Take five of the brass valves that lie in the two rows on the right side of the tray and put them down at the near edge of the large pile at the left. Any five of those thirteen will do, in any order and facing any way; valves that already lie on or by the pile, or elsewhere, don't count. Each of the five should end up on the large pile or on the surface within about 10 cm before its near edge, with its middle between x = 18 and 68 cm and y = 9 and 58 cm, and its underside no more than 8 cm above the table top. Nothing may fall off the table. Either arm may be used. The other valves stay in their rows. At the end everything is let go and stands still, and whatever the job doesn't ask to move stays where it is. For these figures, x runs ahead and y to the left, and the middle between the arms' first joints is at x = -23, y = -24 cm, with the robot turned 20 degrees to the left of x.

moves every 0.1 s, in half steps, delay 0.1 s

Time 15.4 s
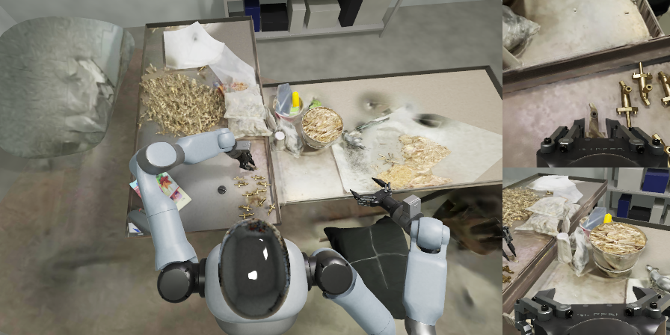C568 R610741328463558572589499546104e617714187 L507802367543590494485500401029e425675323

L504508500500500500471
L503502501500500500471e493510499
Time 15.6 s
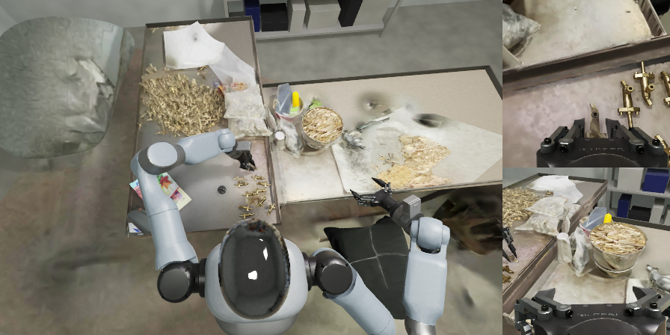C568 R610741328463558572589499546104e617714187 L507803367543590494485500401024e426676323

L501500502500500500481e493508499
L500500500500500500488
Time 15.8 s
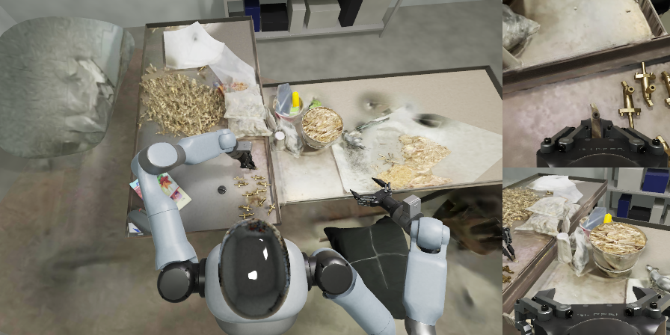C568 R610741328463558572589499546104e617714187 L508803367542590494485501401012e425677323

L498502501500500500488
L498502501500500500488
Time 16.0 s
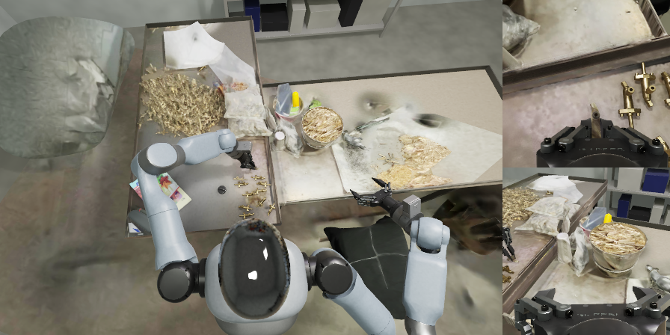C568 R610741328463558572589499546104e617714187 L508803367542590494485501401013e425677323

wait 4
L500482500
L500464500
L478438510500490500490
